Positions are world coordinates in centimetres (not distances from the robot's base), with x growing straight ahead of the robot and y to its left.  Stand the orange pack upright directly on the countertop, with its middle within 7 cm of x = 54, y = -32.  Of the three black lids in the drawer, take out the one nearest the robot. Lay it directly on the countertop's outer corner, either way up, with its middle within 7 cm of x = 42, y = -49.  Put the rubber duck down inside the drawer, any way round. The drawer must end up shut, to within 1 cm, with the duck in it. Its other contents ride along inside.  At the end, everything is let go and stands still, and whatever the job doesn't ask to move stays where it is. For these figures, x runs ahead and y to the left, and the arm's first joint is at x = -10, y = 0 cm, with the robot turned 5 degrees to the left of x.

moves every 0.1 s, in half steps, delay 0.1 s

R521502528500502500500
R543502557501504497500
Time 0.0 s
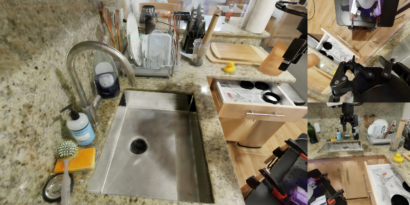C543 R620569366501600497419499442089e681481268

R577504602503506497500
R599504638505508496500
R612504661505510496500
R615506670504510494500
R616506672504508492500
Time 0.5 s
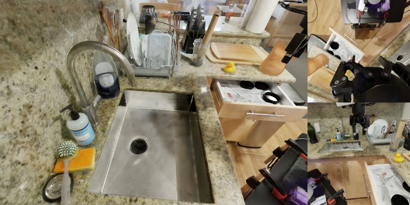C543 R635570384501600499415501447089e678479275

R614506673503508490500
R613506675503508490500
R614506677503508490500
R616506679503508490500
R616506679504508492500
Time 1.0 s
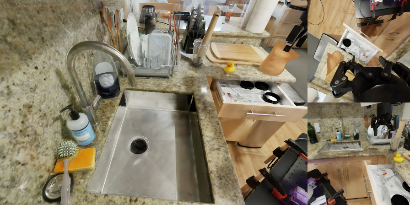C543 R658571412505600501412505454089e670479295

R612506680504508494500
R611506681503508497500
R609508681503508497500
R610508679502508495500
R591506652500506496500
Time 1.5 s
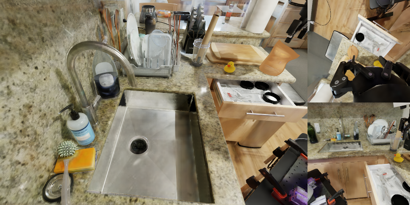C543 R680572442509599505409510461089e664485320

R573504626499504496500
R540500583
R516494549
R503490525
R498488511
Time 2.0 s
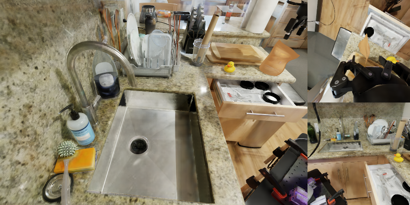C543 R692575460512599505408513464089e664496337

R498488505
R499490503
R501494504
R503498503
hold
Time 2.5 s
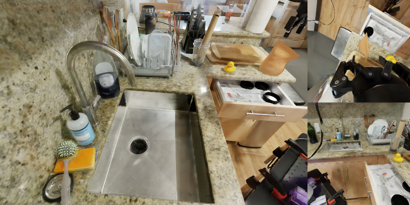C543 R691573461511599504408512463089e664497339

hold
hold
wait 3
R499524496500498500500
R499548496500494500500
R499570496500494500500
